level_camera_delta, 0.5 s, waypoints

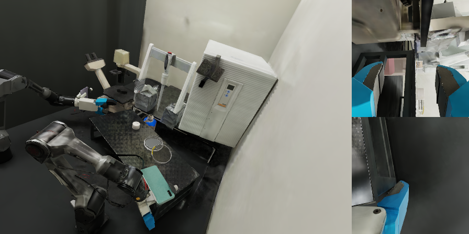R 71 770 359, 32 94 13, 48 -4 -87, 59. L -232 640 909, 98 7 19, 8 -100 -6, 84. Camera 790, 14 55 82, 97 -24 0

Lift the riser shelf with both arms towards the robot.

R520500489499499498501 L563508476498501501501
